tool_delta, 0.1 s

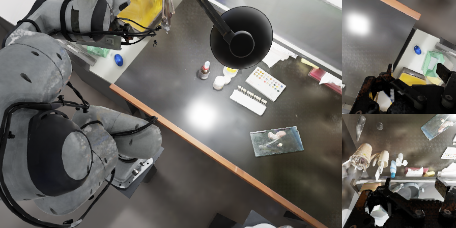R 591 627 64, 28 88 39, -82 1 57, 88. L -200 786 520, 2 99 11, -99 0 15, 88. Camera 1206, 0 96 29, 100 0 0

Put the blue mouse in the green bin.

L490511521500500496500
